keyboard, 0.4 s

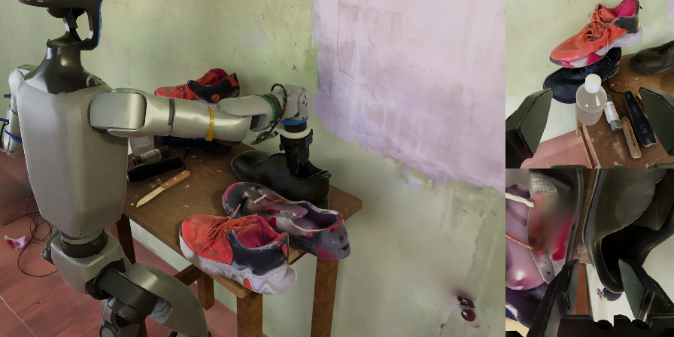R 102 664 1036, 11 99 3, 51 -8 85, 39. L -380 574 1273, 87 29 40, 44 -7 -90, 82. Camera 785, 0 54 84, 100 0 0

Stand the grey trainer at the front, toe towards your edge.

R> a1 w1 z2
